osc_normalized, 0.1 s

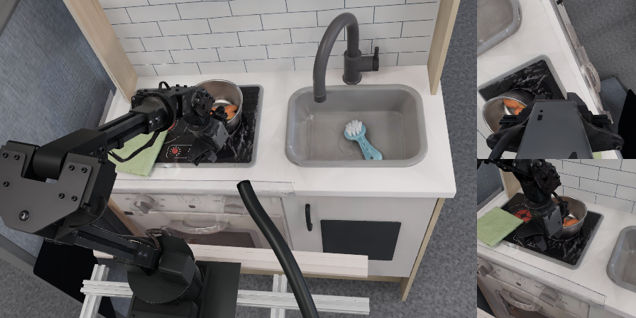R 218 -33 153, 20 1 -98, -89 41 -18, 26. Camera -190 -255 764, 52 24 -82, 15 -97 -18

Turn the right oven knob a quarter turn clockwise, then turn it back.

[-0.055, -0.022, -0.011, 0.030, 0.007, -0.107, -0.13]
